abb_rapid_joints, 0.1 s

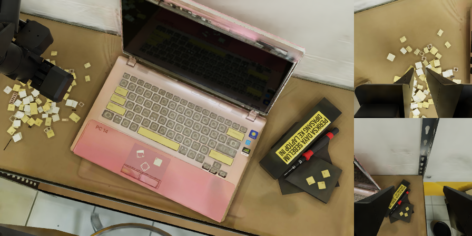R joints 0 71 73 -44 -1 0, 356 -311 263, 74 1 -67, 0 -100 -1, 85. L joints 10 108 76 -47 7 25, 386 354 46, 22 -9 -97, -28 -96 3, 19. Camera 127 -4 877, 27 7 -96, 25 -97 0
T_ROB_R: MoveAbsJ [-0.4,71.3,73.0,-43.9,-0.8,0.2], vmax, fine, tool0;
T_ROB_R: g_MoveTo 85.1;
T_ROB_L: MoveAbsJ [9.8,108.1,76.2,-46.8,7.4,25.3], vmax, fine, tool0;
T_ROB_L: g_MoveTo 19.3;

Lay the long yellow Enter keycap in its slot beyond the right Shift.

T_ROB_L: MoveAbsJ [12.7,109.5,76.0,-46.6,12.1,39.3], vmax, fine, tool0;
T_ROB_L: g_MoveTo 19.1;
